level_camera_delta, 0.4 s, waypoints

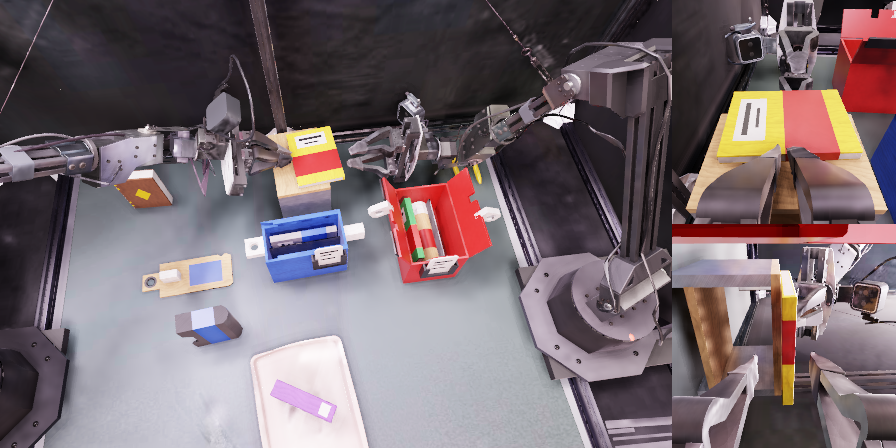R 31 640 448, -100 -4 -7, 4 -100 1, 36. L -90 624 436, 90 40 19, 20 0 -98, 3. Camera 732, 0 90 44, 100 0 0

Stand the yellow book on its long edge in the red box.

R487497502501500501499 L500500500500498500500
